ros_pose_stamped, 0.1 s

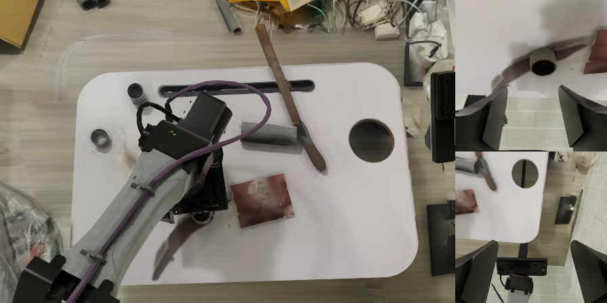R 278 -292 301, 47 1 -88, 2 -100 0, 87. L 251 69 56, -2 1 -100, 2 -100 -1, 63. Camera 119 23 930, 25 -3 -97, -10 -99 0
right_pose: {position: {x: 0.2779, y: -0.2917, z: 0.3011}, orientation: {x: -0.970, y: -0.010, z: -0.241, w: 0.005}}
right_gripper: {position: 0.0870}
left_pose: {position: {x: 0.2509, y: 0.0687, z: 0.0559}, orientation: {x: -1.000, y: -0.011, z: 0.009, w: 0.007}}
left_gripper: {position: 0.0629}

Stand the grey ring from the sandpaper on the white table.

right_pose: {position: {x: 0.2778, y: -0.2917, z: 0.3011}, orientation: {x: -0.970, y: -0.010, z: -0.241, w: 0.005}}
left_pose: {position: {x: 0.2570, y: 0.0612, z: 0.0598}, orientation: {x: -1.000, y: -0.019, z: -0.001, w: 0.000}}
left_gripper: {position: 0.0639}
